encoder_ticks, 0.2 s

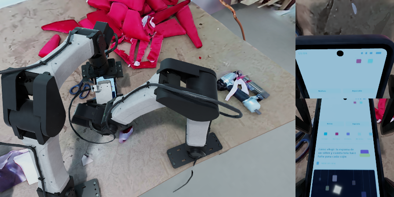R joints 62 99 49 -11 56 56, 287 11 87, 86 -15 -49, -17 -99 1, 81. L joints -35 116 99 -63 -5 -24, 362 -4 106, 19 -3 -98, -18 -98 -1, 98. Camera -123 0 709, 48 -18 -86, -36 -93 0
2751,3179,2609,1920,2680,2680,81,1650,3372,3173,1334,1990,1775,98

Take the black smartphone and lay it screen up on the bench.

2751,3179,2609,1920,2680,2680,40,1658,3374,3172,1347,1998,1783,98
